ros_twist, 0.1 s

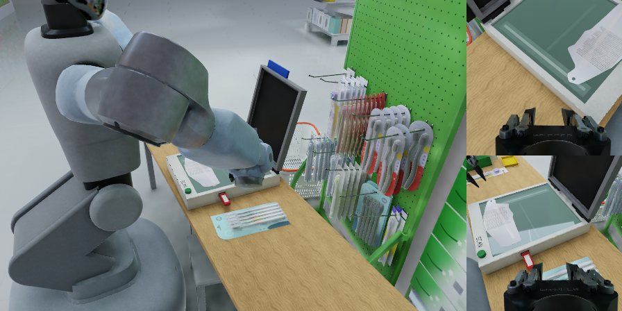R 360 -204 620, 33 61 -72, 88 -47 0, 37. L 312 266 540, 32 -30 -90, -77 -64 -6, 42. Camera -36 -909 1229, 38 75 -54, 89 -45 0

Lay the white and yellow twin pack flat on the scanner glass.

right_twist: {linear: {x: 0.000, y: 0.000, z: 0.000}, angular: {x: 0.00, y: 0.00, z: 0.00}}
right_gripper: {position: 0.038}
left_twist: {linear: {x: -0.002, y: 0.303, z: -0.028}, angular: {x: -0.03, y: -0.14, z: 1.10}}
left_gripper: {position: 0.041}
